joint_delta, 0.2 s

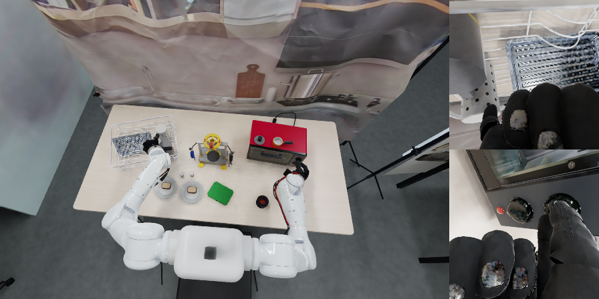R joints -90 -57 86 -94 60 28 -60, 519 -443 142, 99 -4 12, -8 51 86, 3, tips 6 -150 185, 10 -157 177, -4 -127 90, 6 -125 86, 10 -126 69. L joints 66 -48 -57 -88 63 46 -36, 547 377 125, 20 -17 -97, 63 78 0, 91, tips -76 100 183, -70 219 183, -11 134 94, -1 132 79, 10 126 67. Camera -47 -36 1305, 46 2 -89, 7 -100 1

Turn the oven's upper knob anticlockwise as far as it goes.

R511508453509432486470497t500500500i500500500 Li500500500
